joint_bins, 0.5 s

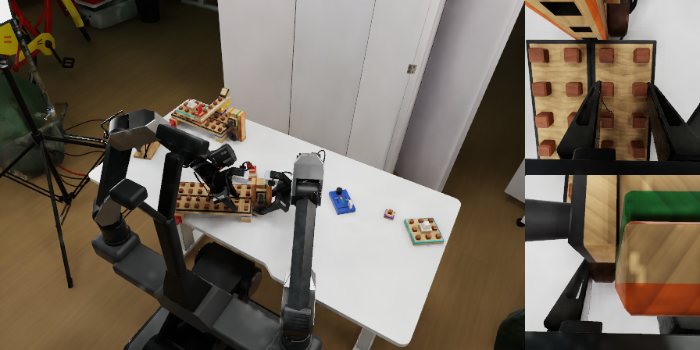R joints 24 145 -106 57 50 -95, 322 -47 35, -36 67 -64, 88 47 -1, 51. L joints -46 113 -58 6 -9 13, 256 29 63, 24 -45 -86, -88 -47 0, 45. Camera -457 -517 1042, 61 38 -69, 53 -85 0

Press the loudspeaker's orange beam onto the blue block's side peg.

134 128 127 122 128 137 28 132 122 137 126 126 132 0
